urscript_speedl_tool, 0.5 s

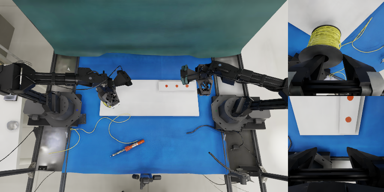R 281 858 334, 0 100 0, 1 0 100, 64. L -183 857 265, -11 99 -7, 61 1 -79, 36. Camera 1010, 0 95 31, 100 0 0

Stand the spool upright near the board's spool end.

speedl(in_tool([0.000, 0.000, 0.000, 0.00, 0.00, 0.00]), a=5) # right
rq_move(0) # right
speedl(in_tool([0.036, -0.027, 0.060, 0.00, 0.00, 0.00]), a=5) # left
rq_move(255) # left
